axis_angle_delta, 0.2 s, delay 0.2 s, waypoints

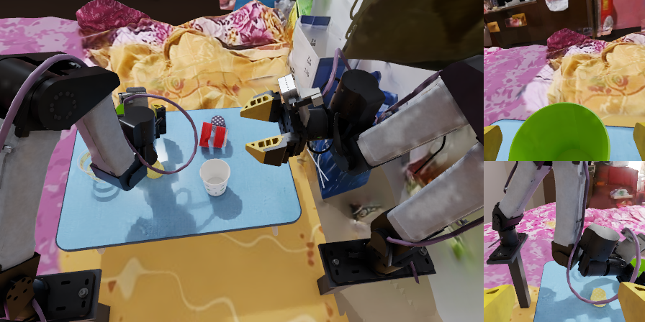R 212 -79 262, 0 100 -1, 100 0 -2, 73. L 430 179 92, 95 25 -21, 21 -96 -18, 94. Camera -101 -4 662, 52 -11 -84, -12 -99 6

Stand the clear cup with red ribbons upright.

right position: -0.1 0.0 -0.1; rotation: 0.21 -0.98 -0.01 0.2; gripper: 7.2
left position: -0.6 -4.5 2.0; rotation: 0.11 0.25 -0.96 29.3; gripper: 9.4
